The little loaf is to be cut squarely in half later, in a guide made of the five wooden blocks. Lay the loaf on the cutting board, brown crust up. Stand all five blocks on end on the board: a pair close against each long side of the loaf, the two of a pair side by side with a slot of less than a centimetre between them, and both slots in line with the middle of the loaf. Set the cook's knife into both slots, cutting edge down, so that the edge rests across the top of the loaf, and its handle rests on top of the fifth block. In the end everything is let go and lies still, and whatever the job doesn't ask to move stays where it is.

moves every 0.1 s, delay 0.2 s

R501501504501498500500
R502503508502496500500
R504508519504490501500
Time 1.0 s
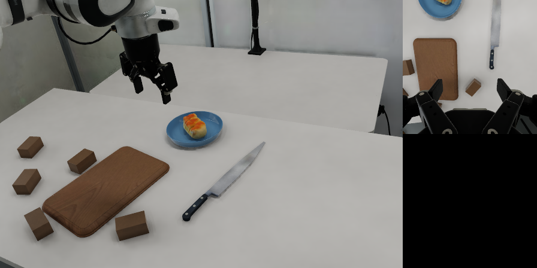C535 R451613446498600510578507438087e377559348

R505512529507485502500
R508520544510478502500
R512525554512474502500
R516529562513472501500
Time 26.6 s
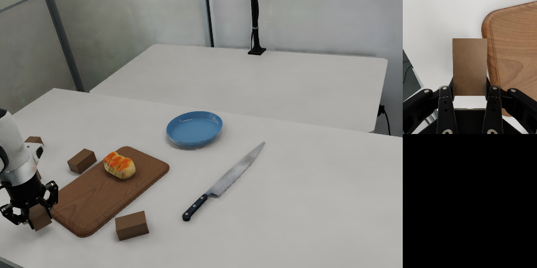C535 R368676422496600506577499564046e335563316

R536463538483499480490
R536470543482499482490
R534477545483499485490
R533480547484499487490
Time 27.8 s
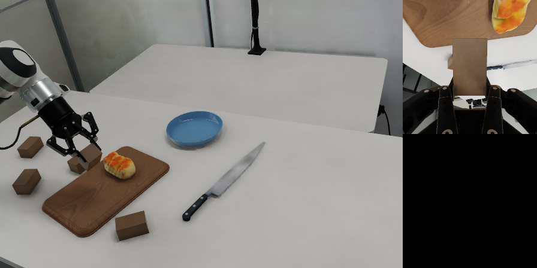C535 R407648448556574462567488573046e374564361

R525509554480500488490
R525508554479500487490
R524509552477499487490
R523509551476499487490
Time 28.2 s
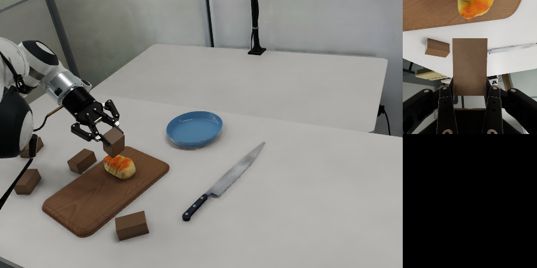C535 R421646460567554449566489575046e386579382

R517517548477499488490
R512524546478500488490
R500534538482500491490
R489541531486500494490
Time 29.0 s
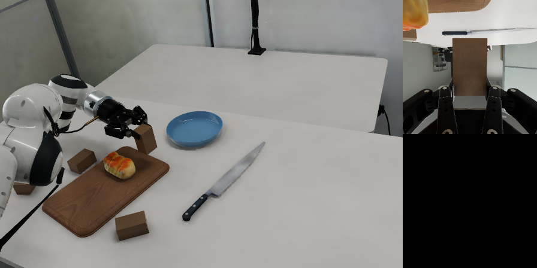C535 R432658477575517436565497576046e376617409

R475525509498498502490
R478520507
R482515507
R484512507
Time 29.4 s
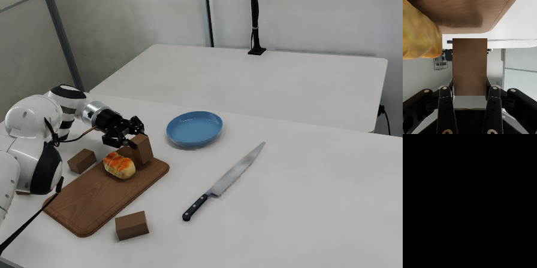C535 R428665478575516436565499576046e373623411

R484510507
R484509507
R484509507499497502490
R484509507499497502490
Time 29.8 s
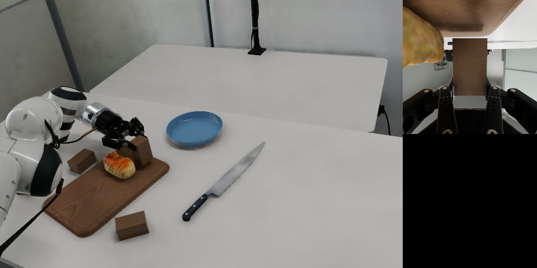C535 R428665478575516436565499576046e372624411

R485509506499498502490
R490508504
R496505502
R502502501
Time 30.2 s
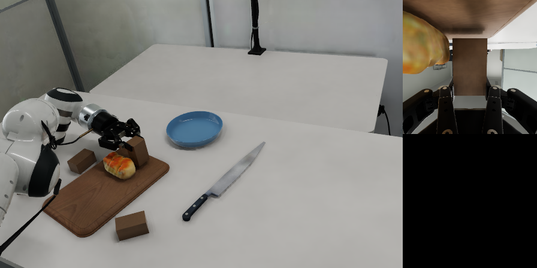C535 R424667479576516437564499577046e370625412

R505500501
R504500501
R502501501
R501502500
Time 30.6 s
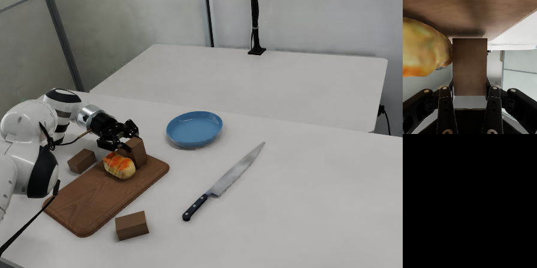C535 R424667479576517437564500577046e369626412

hold
hold
hold
hold
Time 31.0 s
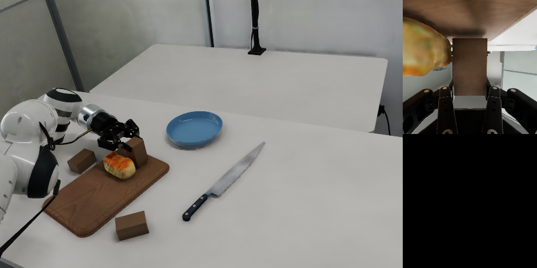C535 R424668479576517437564500577046e369627412

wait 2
R498501498
R497502497
R497503496
R497502496500499499490
R498501497
R498500497
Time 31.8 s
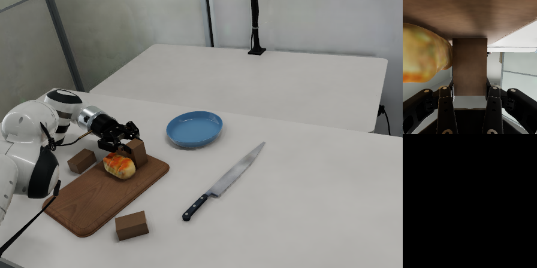C535 R424669479576517437564502577046e369626412

R498500497
R499501497
R499501498
R499501498
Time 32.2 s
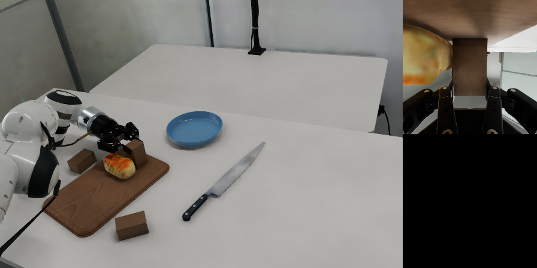C535 R424669479576516437563502577046e369626412

R499501498
R499501498
R499501498
R499501498
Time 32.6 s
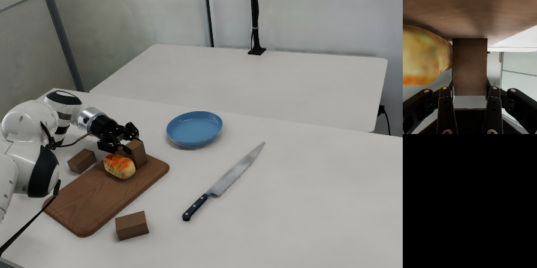C535 R424669479576516437563502577046e370626412

hold
hold
hold
hold
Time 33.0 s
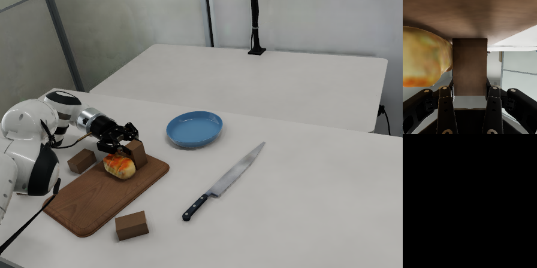C535 R423670478576516438563500577046e370624411

hold
hold
R500500501500500500519
R500501501500500500519
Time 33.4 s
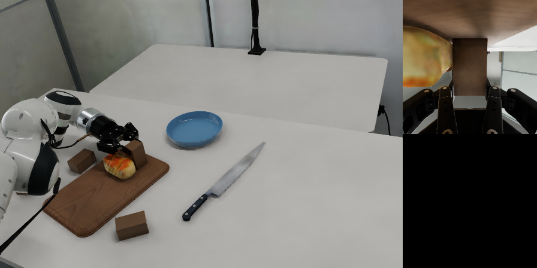C535 R423670478576516438563500578046e370624411

R500500501500500500519
R500500501500500500514
hold
R501498501
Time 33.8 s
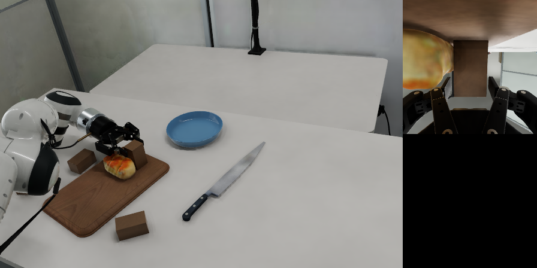C535 R423670478576517438563501578064e370624411

R501498501
R501498501
R501498501
R501498501
R501498501
R501498501
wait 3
R497493503
R493487505
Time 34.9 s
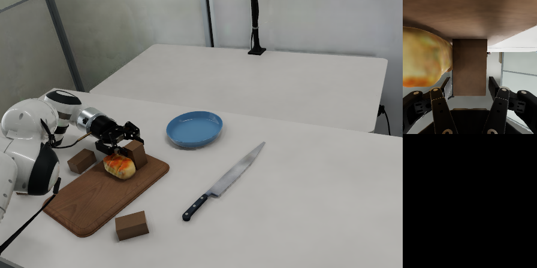C535 R424670478576517438563500577064e370624411

R490476505504501500500
R487468505507503501500
R490466496515507503500
R493469488523512505500
R496478478528516507500
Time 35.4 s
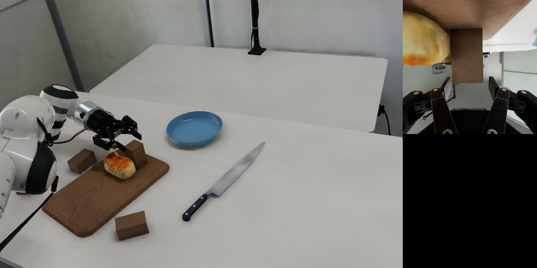C535 R422663481576522438564494576064e370621411

R501483472530519508500
R506489468530520507500
R507493465529522506500
R507496461528524506500
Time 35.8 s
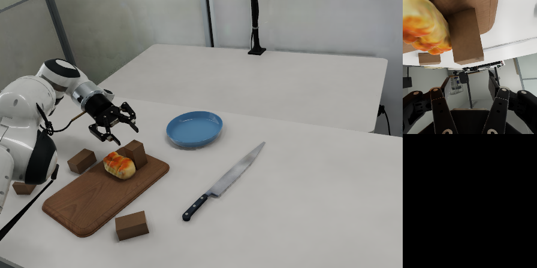C535 R422658476560547436578480559064e377610406

R506498458526526505500
R505499454524529505500
R505499451521531506500
R505501449518533506500
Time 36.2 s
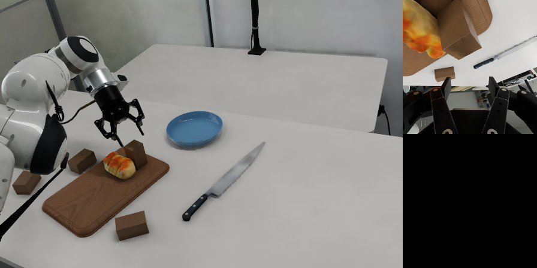C535 R426657468537571440593475527064e390595395

R504502448516535507500
R503503448513536507500
R503504448511537508500
R502505448507538509500
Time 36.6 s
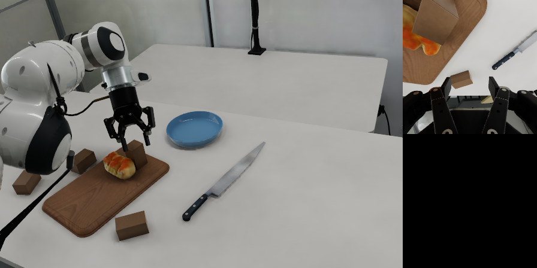C535 R431658457508584447598483488064e400584380

R501505449505539511500
R501506450501540512500
R502506452499540513500
R501507454495539514500
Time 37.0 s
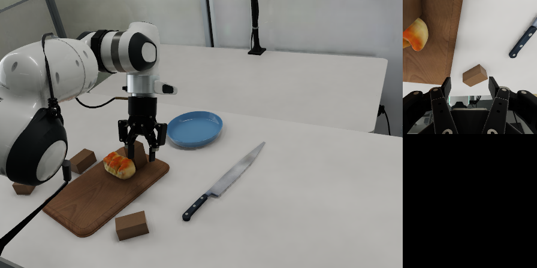C535 R435659444477587456587498450064e405578368

R500507456493539516500
R499508458489538518500
R497507459486537520500
R495509463484533521500
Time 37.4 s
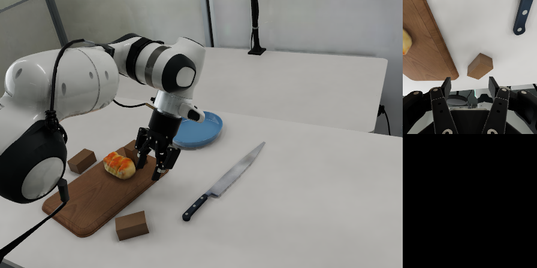C535 R439661432448580469560507420064e411578360

R493512468484529521500
R489517476486521517500
R486519482489515514500
R482519489492508509500
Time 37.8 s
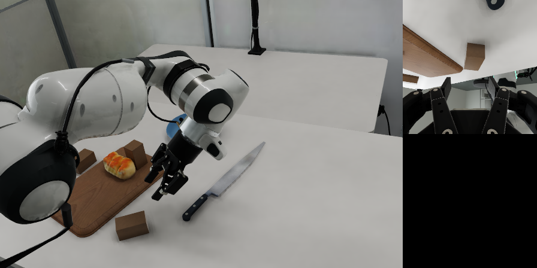C535 R441666421427565479531505405064e416581355

R480518492494504506500
R481513496496502503500
R484510498497502502500
R487505498498502501500
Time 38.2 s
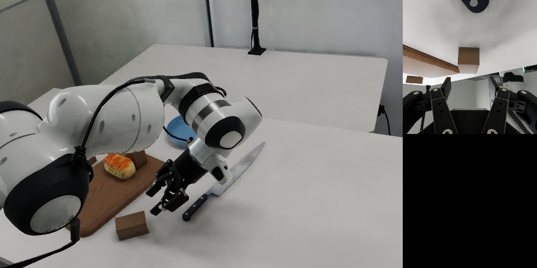C535 R439672418421559480526502403064e420584354

R489502499498502501500
R490500499498502501500
R491499499498502501500
R491499499498502501500
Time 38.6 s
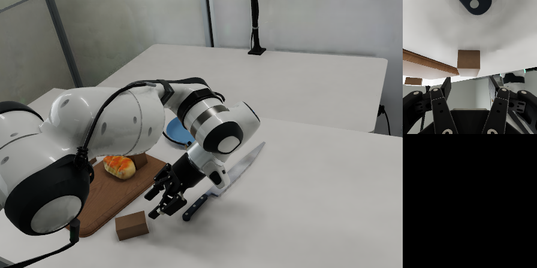C535 R438674418421558480526502403064e420584354

R491499499498502501500
R492499498
R494499498
R496498498
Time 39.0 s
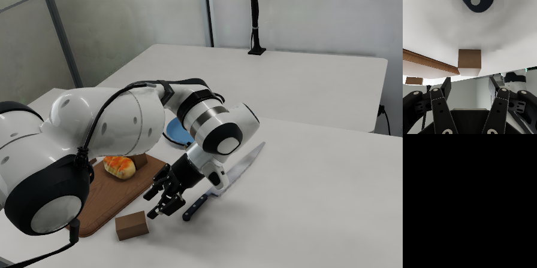C535 R437674419420557480525501403064e420584354

R498498498
R499498499
hold
hold
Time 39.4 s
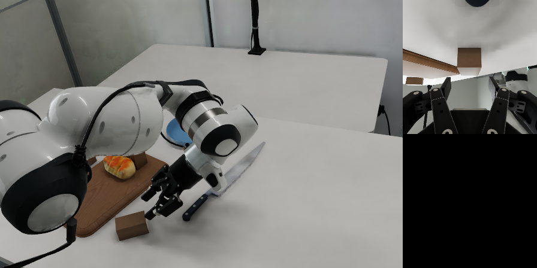C535 R436674418420557480524500403064e419583354

hold
hold
hold
hold
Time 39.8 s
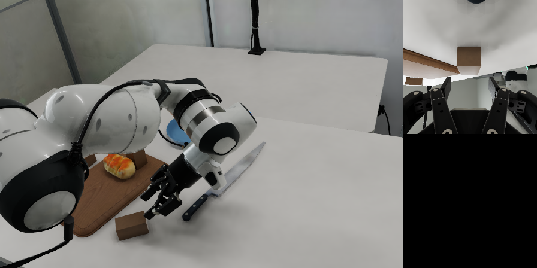C535 R436674418421558480524500403064e418582354

hold
R498505501
R495510500
R493517500
R491522499
R491524499
R492525499
R494522500
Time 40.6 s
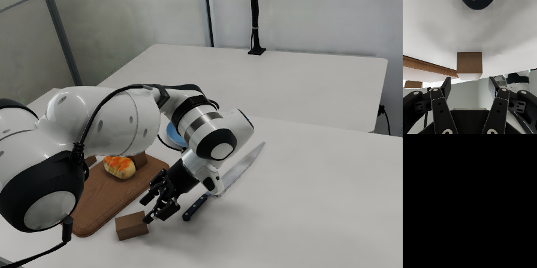C535 R433679418421558480523499403064e418582355

R495519500
R497514500
R499510500
R500506500
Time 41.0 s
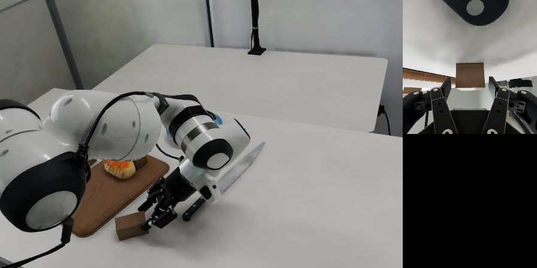C535 R431684417421558481523498403064e419583355

R501504501
R501504501
R501504501
R501503501
R501503501
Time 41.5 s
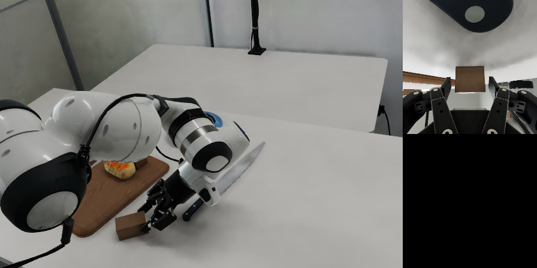C535 R431685417421558481523499403064e419583355

R501503501
R502502501
R502500500
R503499500
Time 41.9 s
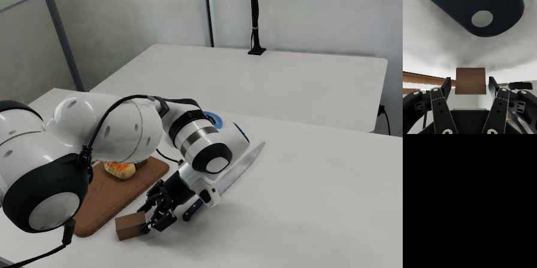C535 R431686418420557481524500403064e419584355

R503499500
R503499500
hold
hold
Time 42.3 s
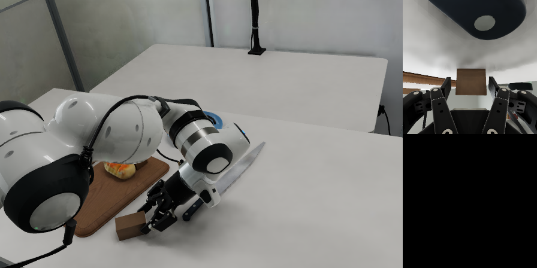C535 R431686418420557481524501403064e420584355

hold
hold
hold
hold
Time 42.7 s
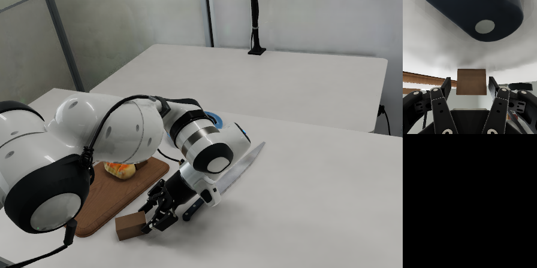C535 R431686418421558481524501403064e420584355

hold
hold
hold
R499499499499500500460
R499499500499500500460
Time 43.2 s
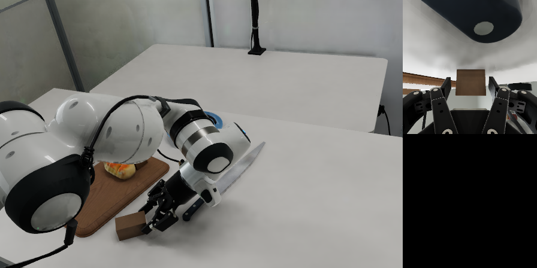C535 R431686418421558480524501403064e420584355

R499500500499500500460
R500500500500501500460
R500500500500501500460
R500500500500501500460
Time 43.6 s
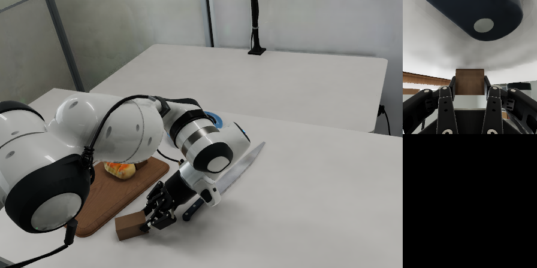C535 R431686418421557480525500403046e420584355

R500492501500501500460
R500483501
R499466503
R498450506
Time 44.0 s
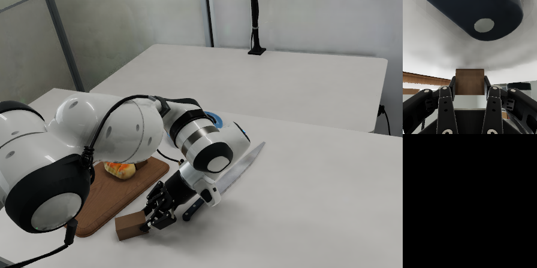C535 R431685418421557480525500403046e419584355

R494431517
R489417527
R485414540499502496490
R482417549497503494490
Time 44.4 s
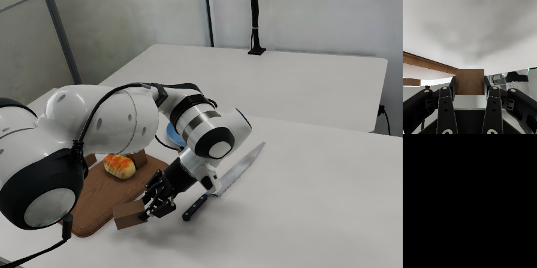C535 R432670420420557479526500403046e416581356

R481431554494505486490
R482443556491507480490
R483455554488509475490
R485463550487510471490
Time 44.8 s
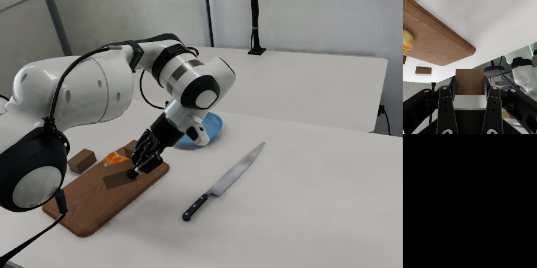C535 R428649435427565478523492403046e409577360

R489472546487511468490
R492478544488512466490
R495483544490514465490
R496486544491514465490
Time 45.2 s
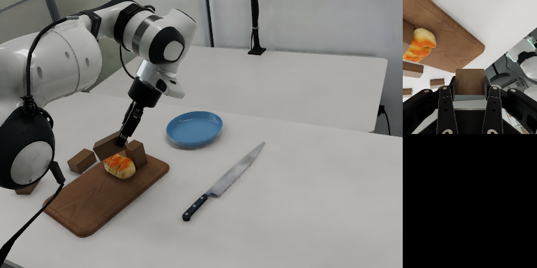C535 R422639449448581473509473404046e402575367

R497489544492515464490
R497491545494515464490
R496495548496515464490
R496499550497515465490
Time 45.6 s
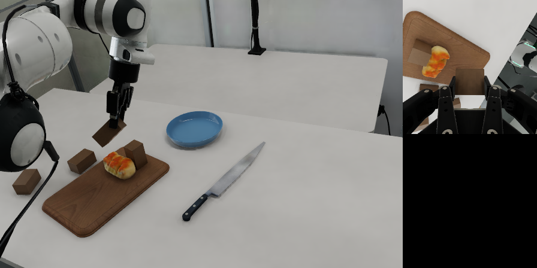C535 R419634461477592468485464408046e394576375

R496503551499516465490
R496506551500516465490
R495510551501515465490
R494512550502515465490
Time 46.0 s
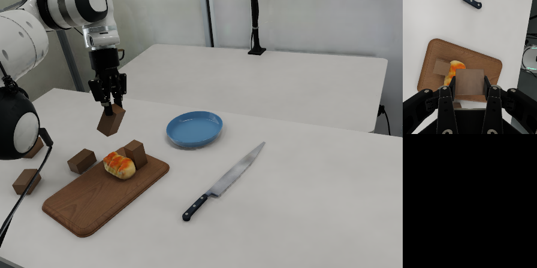C535 R417633474509593466459472413045e385580384

R492522550503514467490
R492531551504513469490
R493547542503509479490
R495559532502506489490
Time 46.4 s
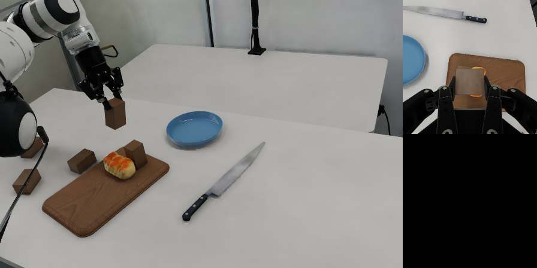C535 R414637487539585464441493419045e376590396

R501562516502503496490
R507558505
R508547495
R505540487
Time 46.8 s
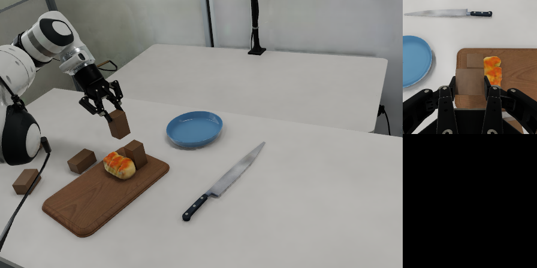C535 R412654494546580463437500423045e372599403

R501531483
R498524481501499503490
R495517482501499504490
R494512484501500504490
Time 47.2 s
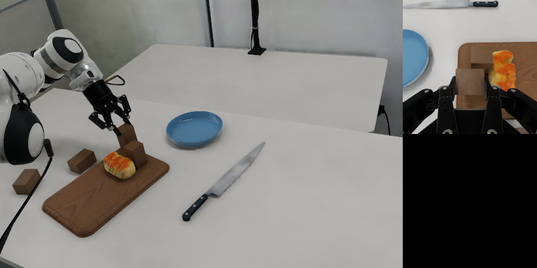C535 R415665493548580463437502423045e374598401

R493509487501500504490
R493507490502500504490
R493506493502499505490
R493505494502499505490
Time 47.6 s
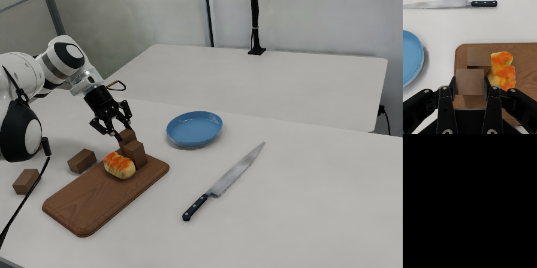C535 R415667490548579462437502423045e375595400

R494505494502500505490
R493505495502500505490
R494505494501500504490
R495506493
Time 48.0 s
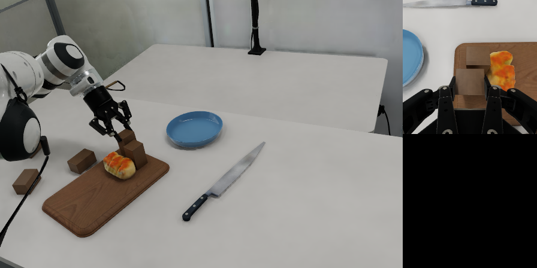C535 R414667491547581464437502423045e375593398

R496507494
R497506496
R499504499
hold
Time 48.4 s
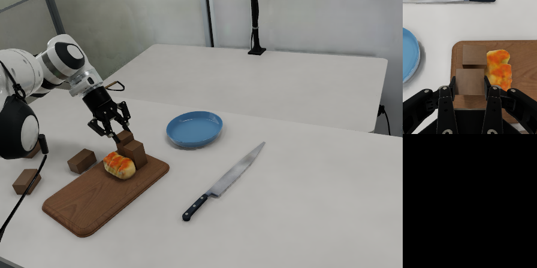C535 R413668489545582464437501423045e376591397

R501500502
R501499502
R501499502
R501499502
R501499502
R501499502
R501499502
R501499502
R501499502
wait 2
